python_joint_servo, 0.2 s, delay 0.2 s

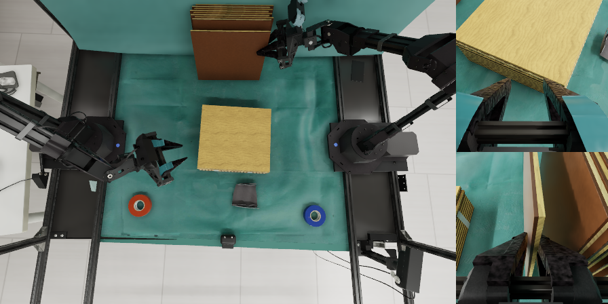R joints -59 11 28 -93 -51 67, 293 -103 147, -1 90 -43, 99 -4 -12, 7. L joints -36 -14 57 -95 -49 58, -49 144 135, 34 -79 -51, -92 -39 -2, 37. Camera -162 16 794, 17 -2 -98, 0 -100 2
right.servo_j([-1.033, 0.187, 0.489, -1.624, -0.891, 1.168])
right.gripper.move(0.007)
left.servo_j([-0.620, -0.240, 1.000, -1.650, -0.849, 1.004])
left.gripper.move(0.037)

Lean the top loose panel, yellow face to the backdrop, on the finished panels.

right.servo_j([-1.029, 0.178, 0.498, -1.618, -0.879, 1.161])
right.gripper.move(0.022)
left.gripper.move(0.038)
